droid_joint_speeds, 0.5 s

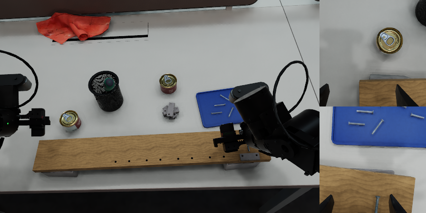R joints 32 76 53 -38 12 20, 284 -159 106, 49 9 -87, 19 -98 0, 57. L joints 14 65 56 -48 6 10, 292 352 143, 48 0 -88, 1 -100 1, 66. Camera -3 -10 691, 53 7 -85, 3 -100 -7

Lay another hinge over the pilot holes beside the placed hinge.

[-0.04, 0.40, 0.30, 0.14, -0.36, -0.63, 0.34, 0.00, 0.00, 0.00, 0.00, 0.00, 0.00, 0.24]
